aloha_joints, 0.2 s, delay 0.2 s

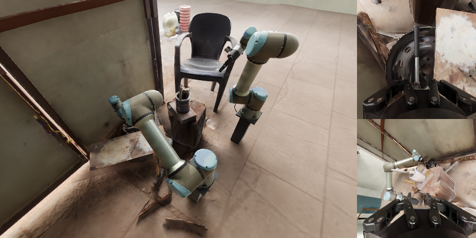R joints 32 -103 116 -50 -57 83, 325 -332 291, 13 86 -50, 43 -50 -75, 48. L joints 81 -28 66 -127 -99 -69, 774 321 -138, -7 -14 -99, -88 48 0, 48. Camera -130 691 919, 44 -50 -75, -75 -66 0
[1.422, -0.482, 1.159, -2.208, -1.727, -1.205, 0.55, 0.550, -1.806, 2.033, -0.875, -0.988, 1.455, 0.55]

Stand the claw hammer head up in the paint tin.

[1.395, -0.428, 1.172, -2.289, -1.698, -1.248, 0.55, 0.550, -1.806, 2.033, -0.875, -0.988, 1.455, 0.56]
